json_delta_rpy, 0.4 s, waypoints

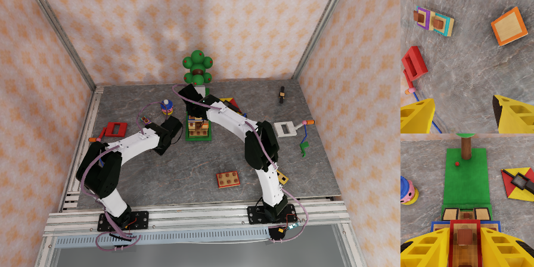R 452 -19 153, 66 -2 -75, -4 -100 -1, 31. L 318 192 82, 44 39 -81, -44 -69 -57, 60. Camera -175 4 956, 52 -3 -85, -5 -100 0

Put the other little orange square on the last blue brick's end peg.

{"right": {"position": {"x": -1.5, "y": 0.4, "z": -2.0}, "rotation": {"roll": 0.1, "pitch": 0.0, "yaw": -0.1}, "grip": 0.00}, "left": {"position": {"x": 16.6, "y": -16.2, "z": -8.8}, "rotation": {"roll": -22.8, "pitch": 10.9, "yaw": 15.5}}}
